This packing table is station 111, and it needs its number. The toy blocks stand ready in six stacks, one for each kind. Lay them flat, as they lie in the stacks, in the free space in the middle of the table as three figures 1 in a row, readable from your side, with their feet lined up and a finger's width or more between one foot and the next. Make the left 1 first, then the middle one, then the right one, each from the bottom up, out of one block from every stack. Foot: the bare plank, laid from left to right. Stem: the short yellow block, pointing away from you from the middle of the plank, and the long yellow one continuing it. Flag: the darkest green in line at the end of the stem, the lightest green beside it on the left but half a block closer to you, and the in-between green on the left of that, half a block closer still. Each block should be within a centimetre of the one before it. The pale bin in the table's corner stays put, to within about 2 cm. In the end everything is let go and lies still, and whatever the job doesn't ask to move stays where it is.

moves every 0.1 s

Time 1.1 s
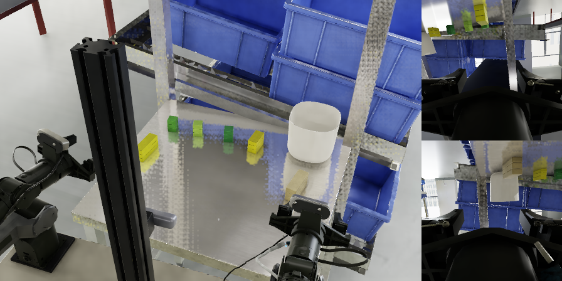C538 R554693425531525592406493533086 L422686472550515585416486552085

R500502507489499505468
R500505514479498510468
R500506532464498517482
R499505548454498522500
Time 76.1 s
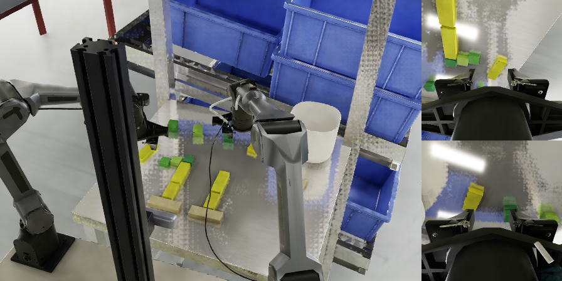C538 R518709516503589545401498511053 L450698489504592539400501509054

R469477552514506501500 L484504515504497501500
R479474536512505501500 L495505512503500501500
R492471518509503500500 L500506510502501502500
R499468508507502499500 L501506509502501502500
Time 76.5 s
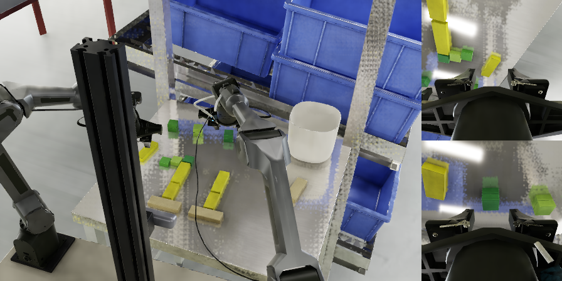C538 R511712528504586551401496515053 L447698490505591540400502507054

R502466502506501499500 L502507509502501503500
R502465501506501499500 L502507509501501503500
R502465501506501499500 L501507508
R502465501506501499500 L502505505
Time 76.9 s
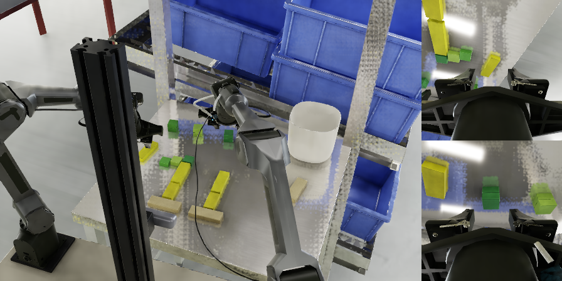C538 R511711528505586551401497516053 L447699492503591541400500508054

R502468501506500499500 L502502503
R501475501505500500500 L502499502
R501487500 L501499502
R500498500
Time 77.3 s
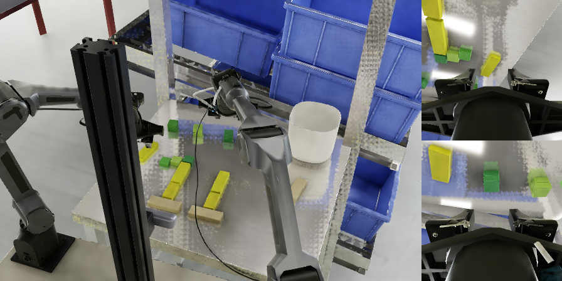C538 R511703529506583555401496516053 L447700493503591541400499508054

R500503500
R499503500
R499503500
R499503500
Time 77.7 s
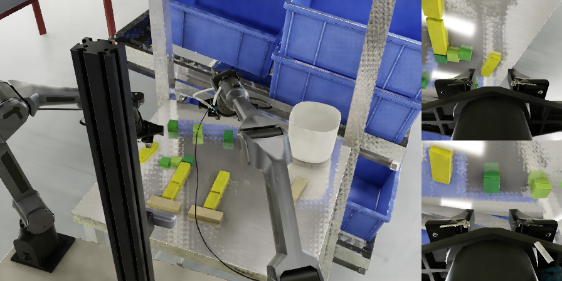C538 R511703528506583555401496516053 L447700493503591541400499508054

R500501501
hold
hold
hold
R499515501
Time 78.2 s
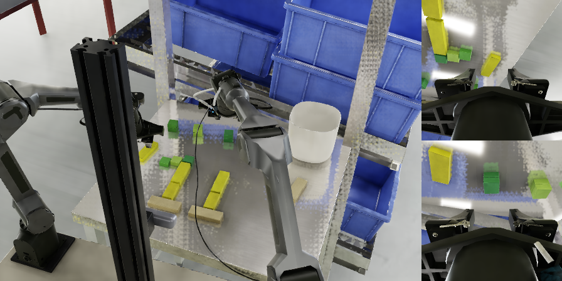C538 R511704528506583555401496515053 L447700493503591541400499508054

R499530501499500500500
R499539501498500499500
R501541500497500499500
R502528500
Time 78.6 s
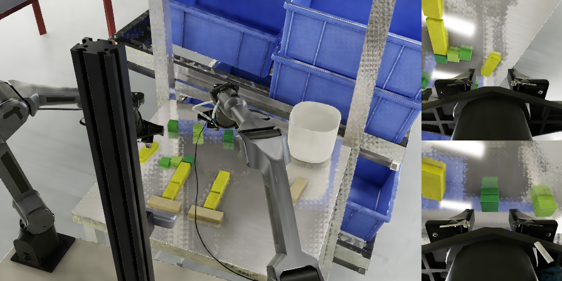C538 R510715528506584554401497515053 L447700493503591541400499508054

R502514500
R504504500
R504501500
R504501500
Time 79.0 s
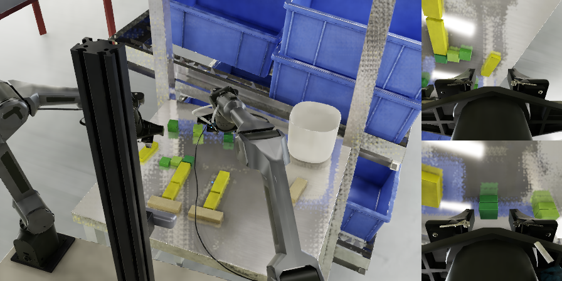C538 R510717528506584554401497514053 L447700493503591541400499508054

R504501500
R504501500
R504501500
R503501499499501500462
R501501499499500500462
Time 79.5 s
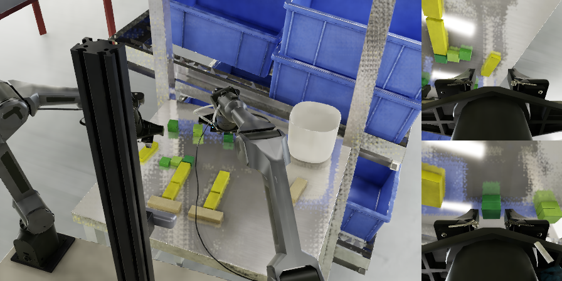C538 R511717529506584553401497515032 L447700493503591541400499508054

R500501499499500500476
R500501499499500500489
R500501499499500500489
R500500499499500500489
